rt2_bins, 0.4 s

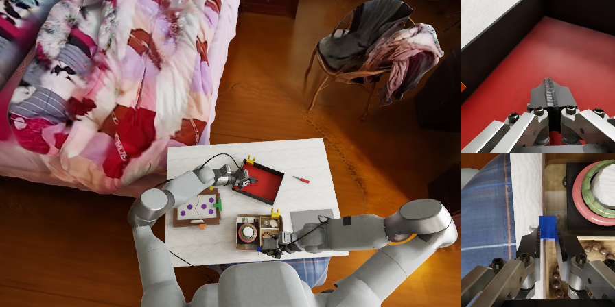R 232 -84 85, 5 50 -86, 100 -10 0, 16. L 557 -99 42, 11 -80 -59, -99 -12 -1, 0. Camera 49 49 1391, 44 -2 -90, -6 -100 -1

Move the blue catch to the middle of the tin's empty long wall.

0 128 128 123 126 128 128 219 128 128 127 128 129 128 255
